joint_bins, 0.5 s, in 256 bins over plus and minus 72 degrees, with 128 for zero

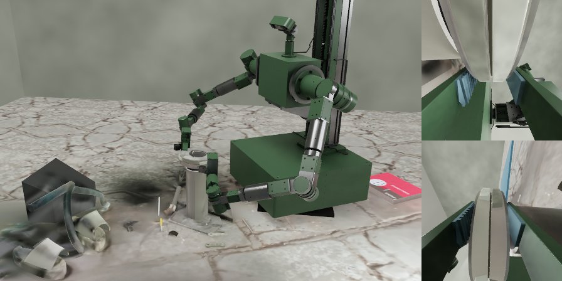R joints 146 -58 -165 -91 -17 -16 165, 492 -30 295, 31 95 -1, 5 -2 -100, 40. L joints -120 -63 152 -72 41 -69 -156, 409 94 291, -31 -95 -1, -5 0 100, 39. Camera 983 1679 1008, -32 -88 -34, -94 34 0

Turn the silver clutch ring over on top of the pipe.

128 128 126 130 134 128 126 0 127 128 129 129 127 128 124 0
